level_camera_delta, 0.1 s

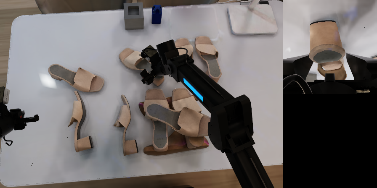R 38 767 368, -41 86 31, -75 -11 -66, 70. L -370 591 138, -4 85 53, -99 2 -11, 0. Camera 804, 0 95 32, 100 0 0

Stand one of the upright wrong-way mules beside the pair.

R502500501500501499457 L500500500500500500500
